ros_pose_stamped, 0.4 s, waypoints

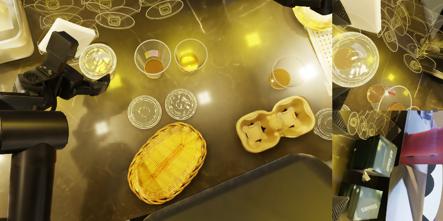R 485 -347 280, 80 18 -57, 23 -97 2, 103. L 464 136 107, 38 -48 -79, -80 -60 -3, 103. Camera 166 29 902, 15 -5 -99, -30 -95 0
right_pose: {position: {x: 0.4849, y: -0.3466, z: 0.2800}, orientation: {x: -0.880, y: -0.109, z: -0.461, w: 0.044}}
right_gripper: {position: 0.1030}
left_pose: {position: {x: 0.4645, y: 0.1355, z: 0.1074}, orientation: {x: 0.843, y: -0.428, z: 0.297, w: 0.135}}
left_gripper: {position: 0.1030}

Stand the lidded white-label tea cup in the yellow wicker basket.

left_pose: {position: {x: 0.4663, y: 0.1247, z: 0.0714}, orientation: {x: 0.837, y: -0.311, z: 0.422, w: 0.159}}
